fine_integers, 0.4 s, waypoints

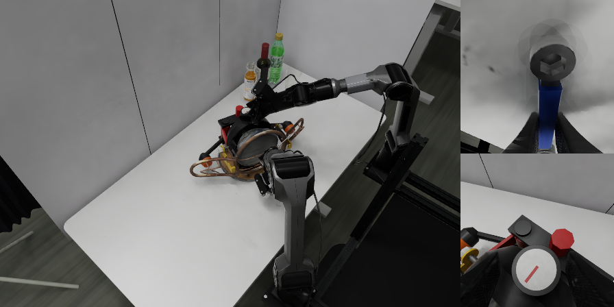R 435 -16 226, 74 25 -62, 31 -95 -3, 61. L 213 4 23, -18 -37 -91, 87 -49 3, 15. Camera -79 637 1054, 41 -46 -79, -74 -67 0
43481,-1555,22591,-26679,-4024,-12756,6086,21293,393,2256,24696,14415,-5136,1501

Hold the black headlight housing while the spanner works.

43516,-1688,23292,-24755,-7854,-12090,6204,20804,415,1883,24578,14695,-5406,0
